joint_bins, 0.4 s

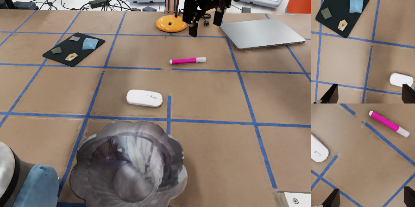R joints 108 -82 100 -107 -91 -22, 462 -87 200, -3 -3 -100, 66 -75 1, 88. L joints -89 -92 -89 -91 91 -7, 503 259 327, -3 2 -100, 14 -99 -3, 88. Camera -68 11 481, 68 5 -73, 6 -100 -1

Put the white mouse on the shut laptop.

159 152 133 96 129 87 255 128 128 128 128 128 128 255
